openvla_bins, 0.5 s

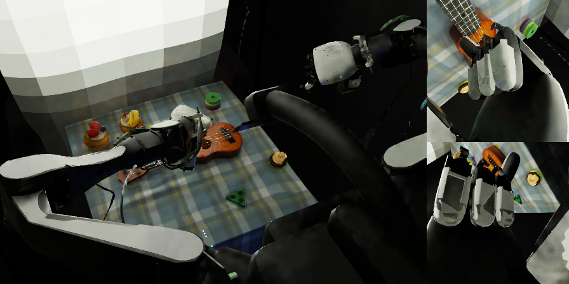R 283 -138 1099, -1 68 73, 100 3 -2, 58, tips 40 116 72, 44 36 85, 26 79 3, 39 82 -12, 57 74 -22. L -61 39 1071, 14 77 63, 22 -64 73, 43, tips 23 -106 82, 23 -42 87, 19 -76 14, 35 -75 4, 52 -75 -7. Camera 857, 0 -69 -73

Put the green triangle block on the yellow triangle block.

128 128 128 128 128 128 166 128 128 128 128 128 128 128 128 128 128 128 128 128 128 128 169 158 101 101 101 110 107 128 128 128 128 128 128 128 128 128 128 128 128 128 128 128
